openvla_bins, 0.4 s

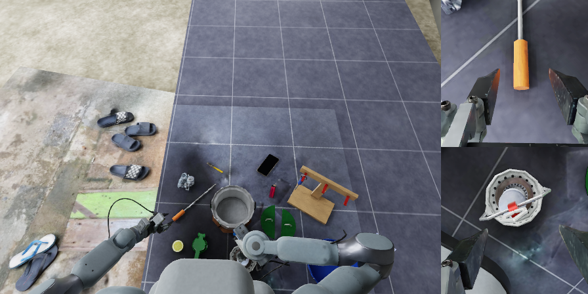R 116 457 1094, 0 44 90, 81 -52 26, 69. L -268 378 1330, 50 -8 87, 67 66 -33, 48. Camera 1434, -1 -49 -87

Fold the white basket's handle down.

122 136 125 117 104 81 175 128 128 128 128 128 128 121
